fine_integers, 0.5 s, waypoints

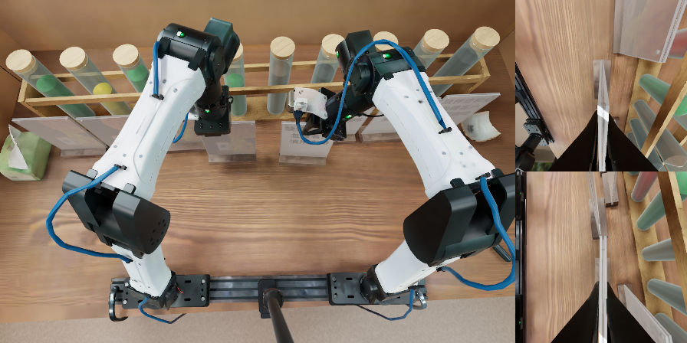R 350 -91 196, -1 49 -87, 100 -8 -5, 6. L 347 108 214, -1 -3 -100, 100 1 -1, 6. Camera 62 27 786, 31 -1 -95, -2 -100 0
35005,-9138,19571,-20151,-18294,-4676,629,34720,10751,21414,21935,22249,-426,594

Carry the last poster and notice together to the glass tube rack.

36243,-6936,21170,-18541,-19316,-5203,0,35617,10824,21304,21780,22400,-455,0
